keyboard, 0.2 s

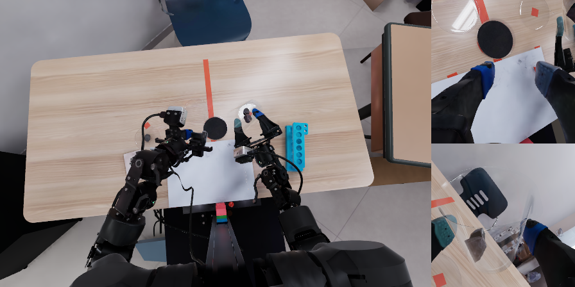R 89 604 196, -43 -17 89, 60 -79 13, 67. L -51 588 141, 44 73 52, 90 -39 -22, 40. Camera 752, 0 98 19, 100 0 0

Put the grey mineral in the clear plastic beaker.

R> x6 L> a51 f21 s5 k1 q4 j6
